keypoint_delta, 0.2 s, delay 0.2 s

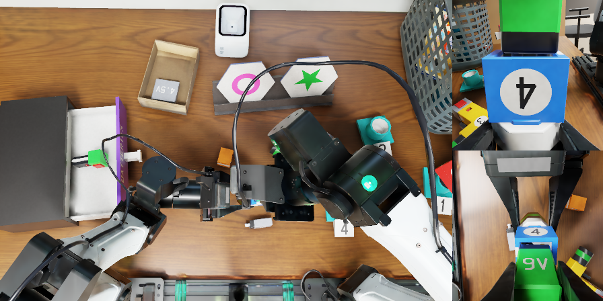R 82 641 146, -38 92 11, 1 -12 99, 27. L 54 727 159, 99 12 0, -2 14 -99, 39. Camera 900, 2 94 33, 100 -2 0

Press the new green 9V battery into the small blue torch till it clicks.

R491515509509500519508508466 L500500500501495539499506461
